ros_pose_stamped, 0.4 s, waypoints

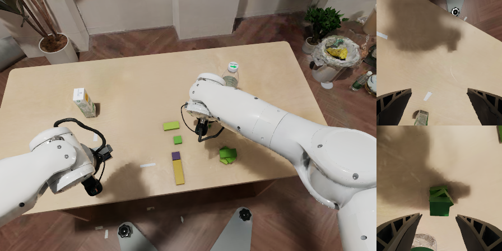R 588 -108 62, 31 -15 -94, 42 91 0, 43. L 428 255 132, 30 17 -94, -48 88 0, 70. Camera 175 13 772, 47 -6 -88, -11 -99 1
right_pose: {position: {x: 0.5878, y: -0.1084, z: 0.0619}, orientation: {x: 0.211, y: 0.962, z: -0.039, w: 0.169}}
right_gripper: {position: 0.0432}
left_pose: {position: {x: 0.4281, y: 0.2551, z: 0.1321}, orientation: {x: -0.242, y: 0.954, z: 0.044, w: 0.169}}
left_gripper: {position: 0.0698}

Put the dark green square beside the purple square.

right_pose: {position: {x: 0.5878, y: -0.1066, z: 0.0405}, orientation: {x: 0.224, y: 0.959, z: -0.038, w: 0.169}}
right_gripper: {position: 0.0444}
left_pose: {position: {x: 0.4284, y: 0.2549, z: 0.1322}, orientation: {x: -0.242, y: 0.955, z: 0.044, w: 0.169}}
